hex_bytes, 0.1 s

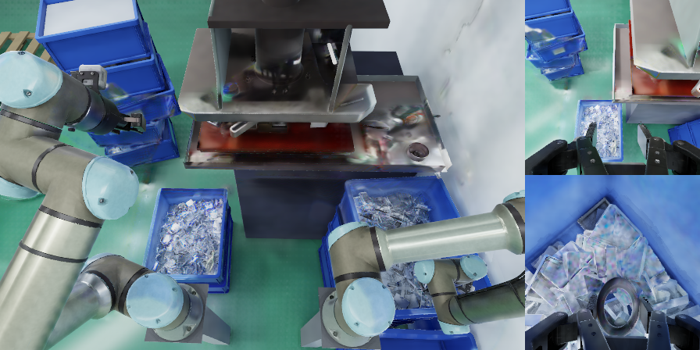R 653 1265 255, 0 100 0, -60 0 -80, 52. L -327 528 465, 0 87 49, 100 0 -1, 52. Camera 837, -1 85 53, 100 2 0

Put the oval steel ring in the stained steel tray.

7FC7FE797800800800DDC80080080080080080068A
